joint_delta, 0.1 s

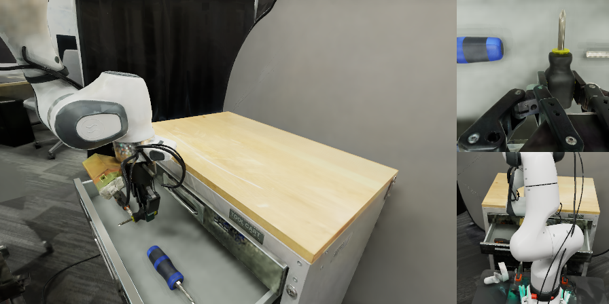R joints 23 26 -8 -138 11 168 4, 486 106 -130, 6 -1 -100, -2 100 -1, 32. Camera 320 -367 265, 62 67 -41, 75 -65 7

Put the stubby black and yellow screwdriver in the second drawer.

R469552526529514519490468
